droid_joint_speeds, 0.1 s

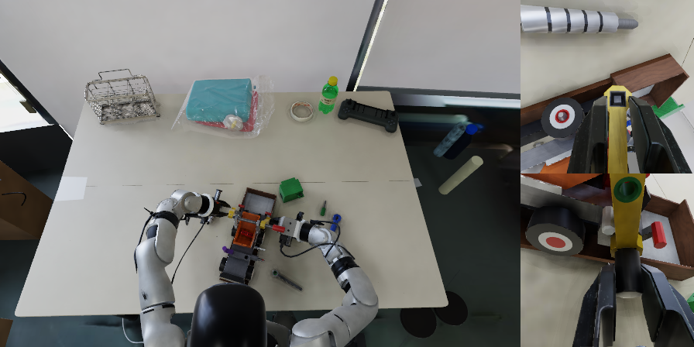R joints -38 -54 48 19 29 -12 36, 343 -97 39, 44 76 -48, 89 -29 35, 18. L joints -95 33 -140 53 106 36 44, 384 49 53, 16 -59 -79, 88 -28 39, 17. Camera -5 -37 995, 48 -2 -88, -3 -100 1

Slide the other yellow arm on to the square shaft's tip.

[0.00, 0.00, 0.00, 0.00, 0.00, 0.00, 0.00, 1.00, 0.00, 0.00, 0.01, -0.01, 0.00, -0.02, 0.01, 0.80]
